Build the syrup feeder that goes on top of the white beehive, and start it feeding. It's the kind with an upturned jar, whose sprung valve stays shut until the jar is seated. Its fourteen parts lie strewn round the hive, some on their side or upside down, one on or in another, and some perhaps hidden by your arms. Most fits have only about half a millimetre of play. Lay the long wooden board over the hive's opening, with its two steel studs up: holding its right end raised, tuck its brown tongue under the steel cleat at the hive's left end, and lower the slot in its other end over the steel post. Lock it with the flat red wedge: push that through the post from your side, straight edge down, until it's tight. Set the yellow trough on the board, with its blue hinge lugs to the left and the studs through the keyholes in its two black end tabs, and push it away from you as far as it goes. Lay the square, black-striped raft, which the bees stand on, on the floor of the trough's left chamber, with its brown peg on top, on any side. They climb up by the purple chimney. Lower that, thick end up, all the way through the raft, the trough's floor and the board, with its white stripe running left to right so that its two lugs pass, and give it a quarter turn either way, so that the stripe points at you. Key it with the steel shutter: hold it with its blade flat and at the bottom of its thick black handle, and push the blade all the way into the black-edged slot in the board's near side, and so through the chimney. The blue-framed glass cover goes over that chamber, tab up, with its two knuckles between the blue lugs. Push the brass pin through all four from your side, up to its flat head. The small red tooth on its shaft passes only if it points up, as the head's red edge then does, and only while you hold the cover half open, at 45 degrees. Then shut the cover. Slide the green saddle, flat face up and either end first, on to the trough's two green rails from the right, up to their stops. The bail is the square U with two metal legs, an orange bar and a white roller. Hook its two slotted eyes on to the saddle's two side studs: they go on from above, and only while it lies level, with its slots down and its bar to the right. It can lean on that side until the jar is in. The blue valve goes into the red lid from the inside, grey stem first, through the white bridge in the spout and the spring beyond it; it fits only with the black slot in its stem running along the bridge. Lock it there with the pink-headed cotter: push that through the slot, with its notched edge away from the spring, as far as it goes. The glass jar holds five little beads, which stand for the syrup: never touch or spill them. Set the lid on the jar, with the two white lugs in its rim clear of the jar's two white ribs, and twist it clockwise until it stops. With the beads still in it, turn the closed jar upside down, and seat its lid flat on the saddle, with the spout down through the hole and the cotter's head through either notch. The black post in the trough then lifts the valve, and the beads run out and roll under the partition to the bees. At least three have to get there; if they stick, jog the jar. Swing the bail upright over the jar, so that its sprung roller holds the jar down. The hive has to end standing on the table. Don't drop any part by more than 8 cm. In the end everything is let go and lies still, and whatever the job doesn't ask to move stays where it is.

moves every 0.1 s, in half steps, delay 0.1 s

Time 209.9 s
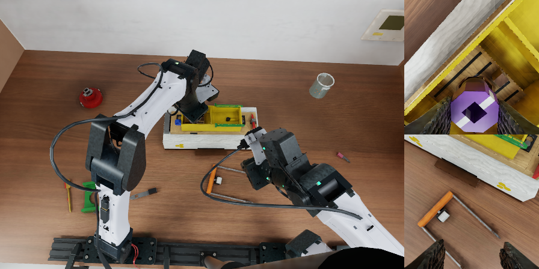C563 R537664314473582550587499549043 L499681360513598513570500428033

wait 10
L502504500500484500490
L502502500500468500490
L500504500498454500490
L500502500498448500490
L500504500498446500490
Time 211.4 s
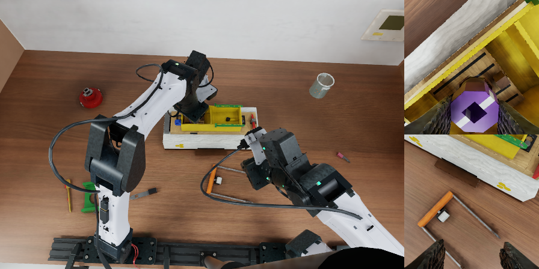C563 R537664314473582550587499549043 L499681360512598514578499437034

L502504500500444500490
L502504500500442500490
L502504500498442500490
L502504500498442500490
